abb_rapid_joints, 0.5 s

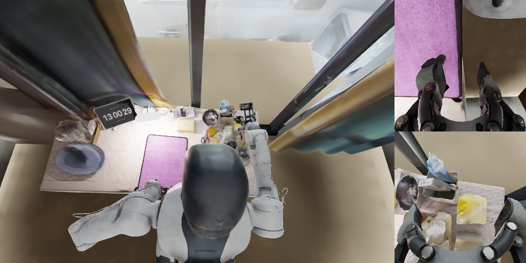R joints -67 -68 81 -104 -68 6 58, 564 -250 240, 81 12 -57, 15 -99 0, 121. L joints 115 -33 -59 -131 88 -38 -63, 90 257 34, 0 0 -100, -100 6 0, 45. Camera 44 36 1320, 34 -1 -94, 2 -100 2
T_ROB_R: MoveAbsJ [-67.1,-67.7,81.3,-104.5,-67.6,5.6,58.3], vmax, fine, tool0;
T_ROB_R: g_MoveTo 120.6;
T_ROB_L: MoveAbsJ [115.3,-33.5,-58.9,-130.8,88.1,-37.6,-62.7], vmax, fine, tool0;
T_ROB_L: g_MoveTo 45.5;

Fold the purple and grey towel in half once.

T_ROB_L: MoveAbsJ [112.9,-34.4,-56.8,-128.3,88.7,-37.6,-61.7], vmax, fine, tool0;
T_ROB_L: g_MoveTo 45.0;
